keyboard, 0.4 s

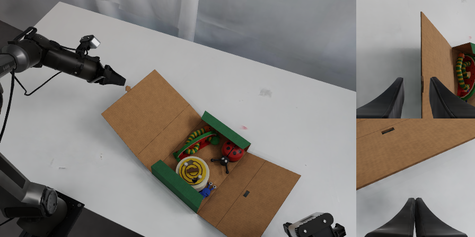R 262 657 73, -24 81 53, 92 1 39, 0. L -175 593 464, 73 67 12, 61 -57 -55, 26. Camera 732, 0 87 49, 100 0 0

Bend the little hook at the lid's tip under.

L> d11 f11 w2 x1
